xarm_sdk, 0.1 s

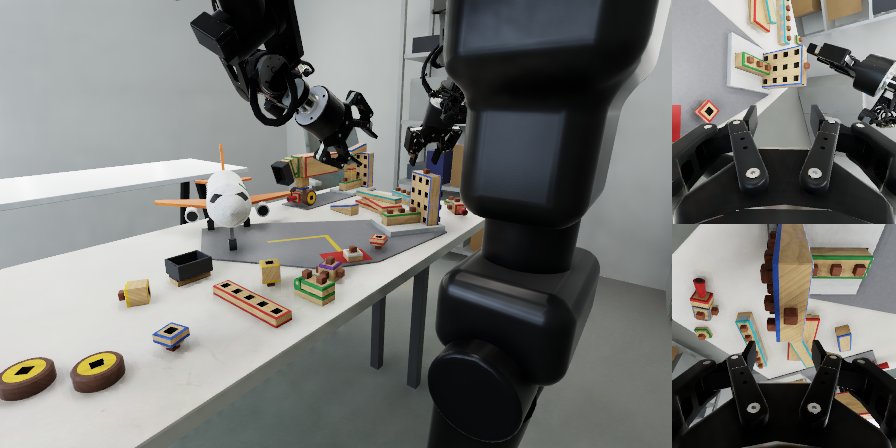R 316 -292 167, 41 -27 -87, 53 85 -1, 62. L 307 -21 221, -6 -87 -50, -26 -47 85, 57. Camera -131 587 296, 62 -73 -29, -77 -64 0
right.set_servo_cartesian([315.7, -292.1, 166.9, -179.2, 29.2, 148.5])
right.set_gripper_position(599)
left.set_servo_cartesian([306.9, -20.9, 221.2, 120.4, -11.6, -10.6])
left.set_gripper_position(555)

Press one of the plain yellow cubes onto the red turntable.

right.set_servo_cartesian([315.9, -292.1, 167.0, -179.2, 29.2, 148.5])
right.set_gripper_position(613)
left.set_servo_cartesian([305.8, -27.5, 213.6, 117.7, -5.0, -4.2])
left.set_gripper_position(551)
